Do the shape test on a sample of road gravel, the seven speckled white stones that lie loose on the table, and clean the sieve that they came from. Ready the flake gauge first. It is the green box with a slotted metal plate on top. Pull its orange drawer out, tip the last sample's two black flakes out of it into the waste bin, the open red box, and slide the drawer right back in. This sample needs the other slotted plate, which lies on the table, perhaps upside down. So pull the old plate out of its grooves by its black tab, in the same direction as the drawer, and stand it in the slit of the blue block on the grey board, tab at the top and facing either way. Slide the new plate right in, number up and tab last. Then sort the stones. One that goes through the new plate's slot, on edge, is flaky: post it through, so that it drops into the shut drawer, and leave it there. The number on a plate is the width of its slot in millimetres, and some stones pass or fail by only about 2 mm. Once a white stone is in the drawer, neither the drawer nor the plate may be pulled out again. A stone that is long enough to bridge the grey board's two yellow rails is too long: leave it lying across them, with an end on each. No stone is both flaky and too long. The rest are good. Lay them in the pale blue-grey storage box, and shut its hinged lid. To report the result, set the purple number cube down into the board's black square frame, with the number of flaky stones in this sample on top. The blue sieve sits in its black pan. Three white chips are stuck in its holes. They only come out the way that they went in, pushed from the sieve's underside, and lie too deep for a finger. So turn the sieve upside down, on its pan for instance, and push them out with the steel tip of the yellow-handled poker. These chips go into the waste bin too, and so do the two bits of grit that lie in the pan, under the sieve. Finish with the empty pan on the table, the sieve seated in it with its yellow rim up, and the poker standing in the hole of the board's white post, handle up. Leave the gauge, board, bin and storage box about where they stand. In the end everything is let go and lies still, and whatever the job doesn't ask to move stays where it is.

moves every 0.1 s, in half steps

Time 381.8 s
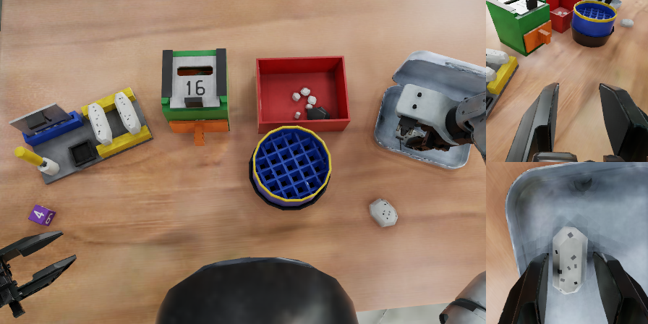C575 R573667307477596516545496589033e575601259 L446634257578534552557493418032e433606194

R500448496499502506521
R497442492501506512521
R484454494504510524513
R470472497507514537500
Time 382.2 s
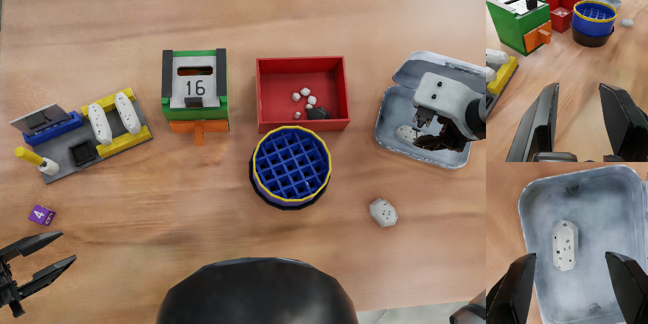C575 R573658306471594519549498587053e578596256 L446634257578534552557493418032e433606194

R463484492506514543500
R461482488506514547500
R458478480504510547500
R458478476503508549500
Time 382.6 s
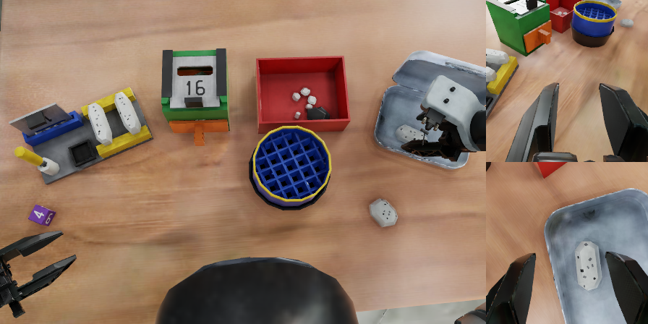C575 R568656303450583523555510583053e581596252 L446634257578534552557493418032e433606194

R456480458502510546500
R453482443502514542500
R460484456501512530500
R465494450503514510500
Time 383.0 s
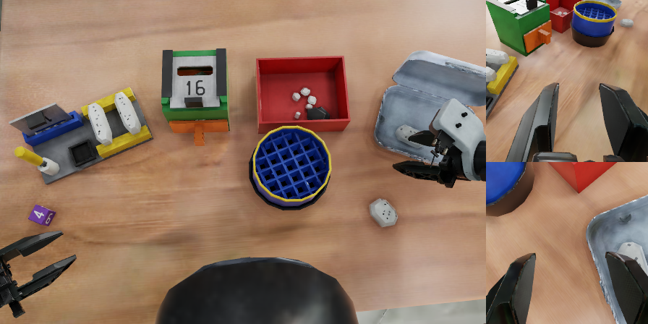C575 R563654295437572528559520579053e585593244 L446634257578534552557493418032e433606194

R475506441505520494500
R483512428501520488500
R479520430499518486500
R486520436500516482500
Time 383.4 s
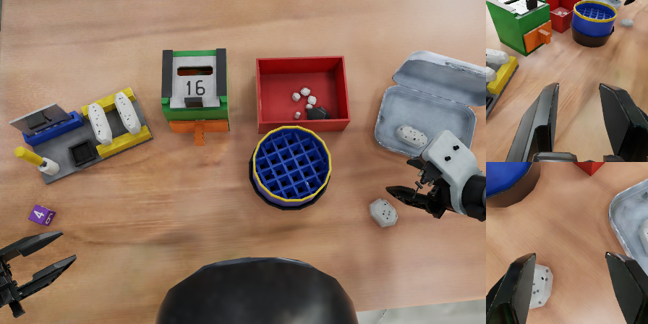C575 R562656285448577538569512571053e586586236 L446634257578534552557493418032e433606194

R494522439498514480500
R492518455497508488500
R496516461497506490500
R499516464497508490500
